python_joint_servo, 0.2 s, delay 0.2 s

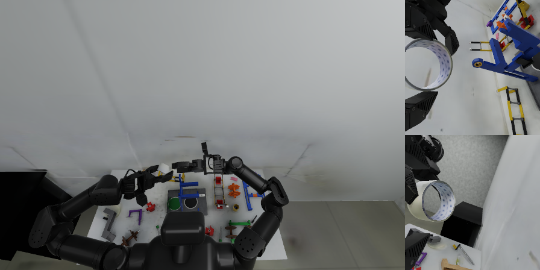R joints -74 -50 63 -105 -158 39 -10, 406 83 401, -2 99 -15, 33 -14 -93, 108. L joints 83 102 116 -138 -36 -36 -45, 411 110 386, 68 -56 -47, 53 82 -22, 87. Camera -91 -56 1232, 67 -3 -74, -2 -100 2
right.servo_j([-1.292, -0.864, 1.101, -1.840, -2.755, 0.688, -0.177])
right.gripper.move(0.108)
left.servo_j([1.444, 1.779, 2.019, -2.408, -0.632, -0.626, -0.789])
left.gripper.move(0.087)

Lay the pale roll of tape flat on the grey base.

right.servo_j([-1.287, -0.837, 1.109, -1.853, -2.749, 0.644, -0.197])
left.servo_j([1.449, 1.778, 2.023, -2.413, -0.635, -0.624, -0.786])
left.gripper.move(0.046)
